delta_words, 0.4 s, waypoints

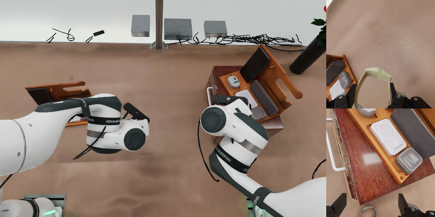R 302 769 320, 47 82 32, 87 -38 -30, 88. L -178 867 357, -29 82 50, 75 52 -40, 58. Camera 1021, 2 89 45, 100 -2 0

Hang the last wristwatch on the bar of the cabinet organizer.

R left 37 down 116 near 69 tipaway 21 cw 24 open 1 L left 87 up 10 away 134 tipnear 12 cw 6 tipleft 29 close 40
